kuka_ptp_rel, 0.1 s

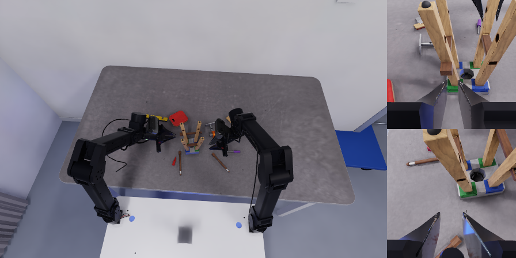R joints 14 107 79 -58 -43 -73, 317 -103 95, -13 67 -73, 99 2 -16, 24. L joints -11 103 55 0 55 47, 357 80 99, 19 -89 -42, -98 -18 -5, 13. Camera -108 -41 973, 50 3 -86, 5 -100 0

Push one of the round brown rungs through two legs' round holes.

R: PTP_REL {A1 0.17, A2 -4.03, A3 -4.65, A4 3.51, A5 1.99, A6 4.27}
R: GRIP(22.2)
L: PTP_REL {A1 0.05, A2 -2.45, A3 -1.35, A4 -1.35, A5 -0.33, A6 0.43}
L: GRIP(15.4)
